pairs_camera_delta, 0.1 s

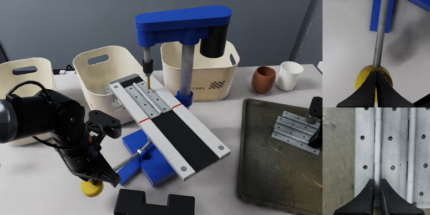R 430 98 745, -25 56 79, 53 -60 60, 7. L -145 153 580, 8 66 75, 84 36 -40, 0. Camera 597, 0 -74 -68

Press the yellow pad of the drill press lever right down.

R: position x=+1 y=-15 z=-11 rotation rx=+0.5 ry=-0.4 rz=-0.6 grip=-7 | L: position x=-6 y=+28 z=+18 rotation rx=-0.3 ry=+0.0 rz=+0.4
